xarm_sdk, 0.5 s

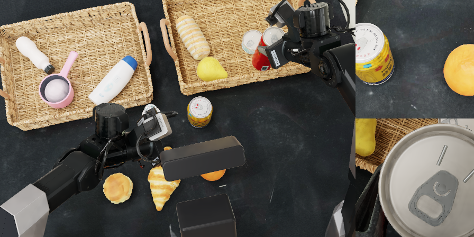R 468 -259 206, 60 25 -76, 36 -93 -2, 55. L 306 0 202, 12 -89 -43, -99 -13 -1, 93. Camera 72 59 1142, 28 -7 -96, -23 -97 0
right.set_servo_cartesian([468.5, -259.3, 206.0, -178.6, -40.2, 20.1])
right.set_gripper_position(499)
left.set_servo_cartesian([306.1, -0.3, 201.8, -179.1, -64.6, -83.1])
left.set_gripper_position(840)

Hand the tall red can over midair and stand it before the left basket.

right.set_servo_cartesian([418.1, -193.4, 213.9, -176.5, -41.2, 24.5])
right.set_gripper_position(128)
left.set_servo_cartesian([306.0, -0.4, 201.6, -179.1, -64.6, -83.1])
left.set_gripper_position(846)
